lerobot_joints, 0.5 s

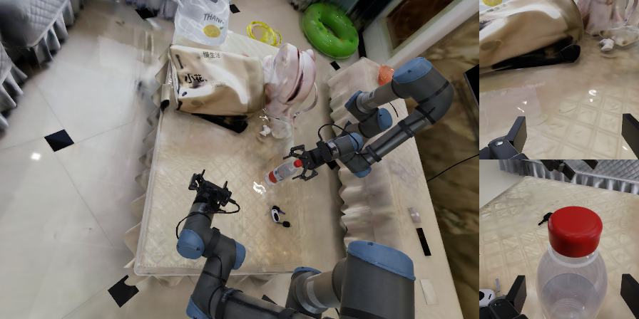R joints -5 -120 -121 27 66 14, 299 65 151, 47 72 -50, 84 -54 0, 87. L joints -78 -109 -129 -30 25 87, 515 298 134, 20 -88 -42, -97 -22 0, 88. Camera 542 692 957, -6 -53 -84, -77 -52 38
{"right_j1.pos": -5.4, "right_j2.pos": -119.5, "right_j3.pos": -121.0, "right_j4.pos": 27.3, "right_j5.pos": 66.3, "right_j6.pos": 13.8, "right_grip.pos": 100, "left_j1.pos": -78.1, "left_j2.pos": -108.8, "left_j3.pos": -129.3, "left_j4.pos": -29.5, "left_j5.pos": 25.1, "left_j6.pos": 86.5, "left_grip.pos": 100}

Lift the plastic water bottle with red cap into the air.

{"right_j1.pos": -5.4, "right_j2.pos": -119.6, "right_j3.pos": -121.0, "right_j4.pos": 27.4, "right_j5.pos": 66.3, "right_j6.pos": 13.8, "right_grip.pos": 51, "left_j1.pos": -78.1, "left_j2.pos": -108.8, "left_j3.pos": -129.3, "left_j4.pos": -29.5, "left_j5.pos": 25.1, "left_j6.pos": 86.5, "left_grip.pos": 100}
